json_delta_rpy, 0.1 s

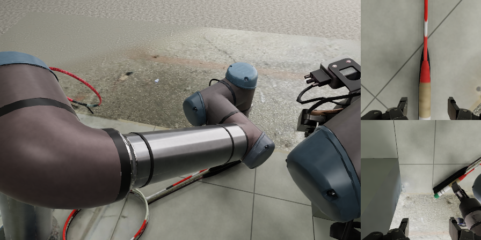R 376 -265 435, 49 -1 -87, 1 100 -1, 60. L 525 -107 113, -1 -4 -100, 76 65 -3, 60. Camera 13 -71 835, 63 15 -76, 24 -97 0

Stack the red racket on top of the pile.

{"right": {"grip": 0.69}, "left": {"position": {"x": 1.3, "y": 1.8, "z": -0.2}, "rotation": {"roll": 0.4, "pitch": 1.6, "yaw": 0.1}, "grip": 0.69}}
